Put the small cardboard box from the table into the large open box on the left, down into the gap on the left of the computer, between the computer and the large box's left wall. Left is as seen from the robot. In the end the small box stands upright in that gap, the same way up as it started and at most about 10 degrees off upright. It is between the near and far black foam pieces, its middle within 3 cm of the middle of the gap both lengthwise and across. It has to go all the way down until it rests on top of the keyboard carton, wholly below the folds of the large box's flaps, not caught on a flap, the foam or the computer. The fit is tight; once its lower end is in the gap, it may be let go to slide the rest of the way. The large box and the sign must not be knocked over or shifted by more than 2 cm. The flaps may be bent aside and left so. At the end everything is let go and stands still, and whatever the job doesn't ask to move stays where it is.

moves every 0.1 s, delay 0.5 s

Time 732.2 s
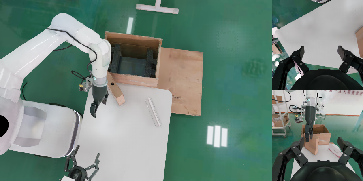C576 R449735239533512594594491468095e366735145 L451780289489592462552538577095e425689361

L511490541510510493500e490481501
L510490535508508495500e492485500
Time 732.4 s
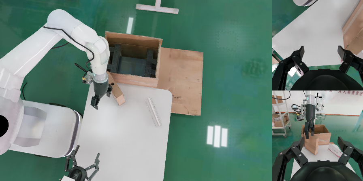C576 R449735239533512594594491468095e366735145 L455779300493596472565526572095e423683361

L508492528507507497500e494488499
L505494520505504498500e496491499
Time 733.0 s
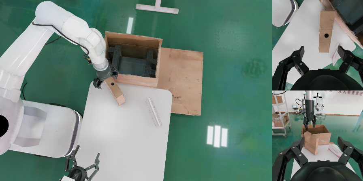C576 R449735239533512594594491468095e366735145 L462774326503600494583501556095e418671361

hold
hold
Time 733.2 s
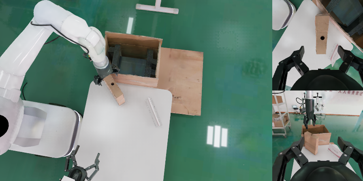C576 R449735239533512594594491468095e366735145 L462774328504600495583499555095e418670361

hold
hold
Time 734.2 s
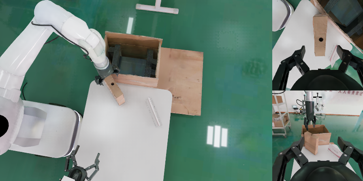C576 R449735239533512594594491468095e366735145 L463783328506600495583498555083e418674362

L499518500500500501495
L501520498
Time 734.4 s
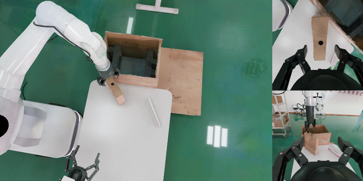C576 R449735239533512594594491468095e366735145 L463788328506600495583498556078e418675363

L499515499500500500460
L499505500500500500460
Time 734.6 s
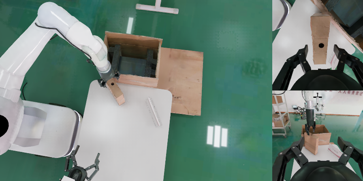C576 R449735239533512594594491468095e366735145 L464794327506600495583498556070e419677363

L500500500500500500460
L501500500500500500460
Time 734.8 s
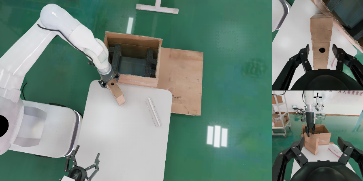C576 R449735239533512594594491468095e366735145 L464799327506600494583498556067e421680363

L501500500500500500460
L500500500500500500460
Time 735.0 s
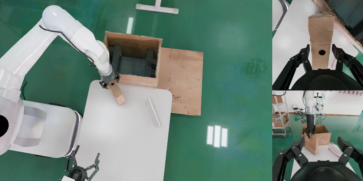C576 R449735239533512594594491468095e366735145 L463801327505600495583499556050e421681363

L500500500500500500460
L501490499500499500490
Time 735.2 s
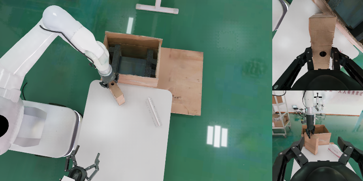C576 R449735239533512594594491468095e366735145 L463801327505600495583498556042e421681363

L503479498500497501490
L508461496499491501490
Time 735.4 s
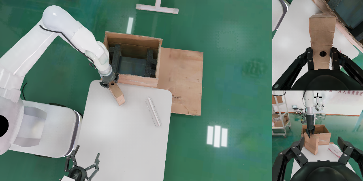C576 R449735239533512594594491468095e366735145 L463801327505600495583499556041e421681363

L511450495498487501490
L510447495498484500490
L508450495499483500490
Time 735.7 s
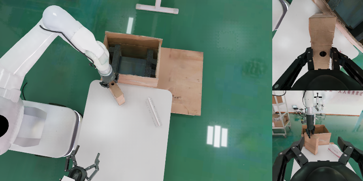C576 R449735239533512594594491468095e366735145 L463800328505600495583499556041e421680362

L506453494500483498490
L505455493501483497490e489465484
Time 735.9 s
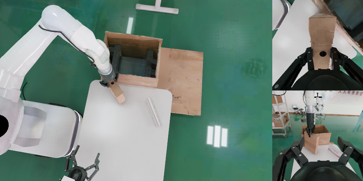C576 R449735239533512594594491468095e366735145 L465794328504600495579500561041e421677361

L503458492502484496490e487462480
L505458491504484495490
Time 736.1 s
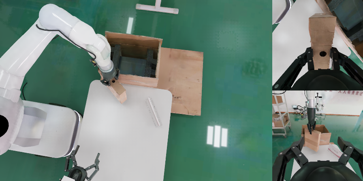C576 R449735239533512594594491468095e366735145 L467781327505600494569501573041e420671358

L505461487505485494490
L503463487506485494490
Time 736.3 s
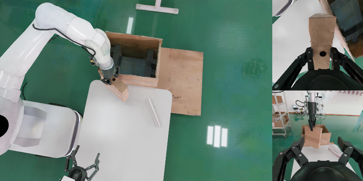C576 R449735239533512594594491468095e366735145 L468772326507600495558500581041e419665356

L503466485507486494490
L504468484508486494490
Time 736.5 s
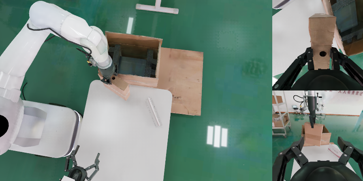C576 R449735239533512594594491468095e366735145 L469764325510599498547497588041e416659352

L504473484508489495490e494477451
L504478485508491496490e496483451
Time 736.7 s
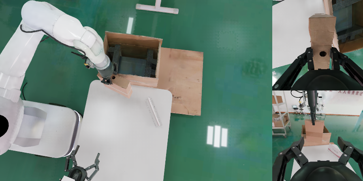C576 R449735239533512594594491468095e366735145 L470758323513599502539493592041e415654348

L502487491505494498490
L500495497
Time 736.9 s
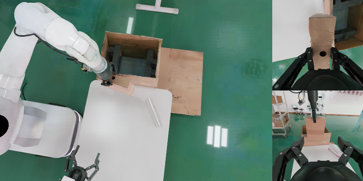C576 R449735239533512594594491468095e366735145 L471751320516598508528487595041e414649341

L498500502
hold
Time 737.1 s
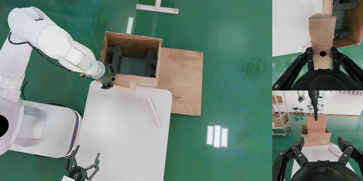C576 R449735239533512594594491468095e366735145 L472745316519597517517480597041e413643330

hold
hold
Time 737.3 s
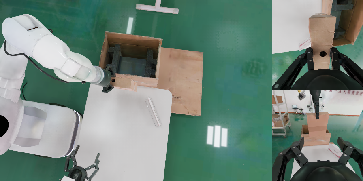C576 R449735239533512594594491468095e366735145 L473743314520596520514477596041e413642325

L503498509503500499490
L506497518506500498490
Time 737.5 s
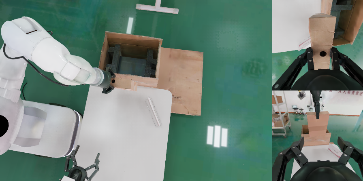C576 R449735239533512594594491468095e366735145 L473743315520596520513477596041e413642324

L510498529507501498490
L512499533507501498490
L511500534506500499490
L509505533504500499490
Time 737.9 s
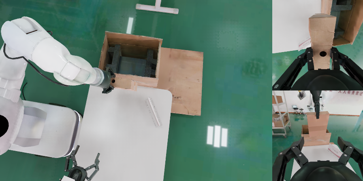C576 R449735239533512594594491468095e366735145 L473743316520596521513476596042e413642324

L510508535503499499490
L510509536
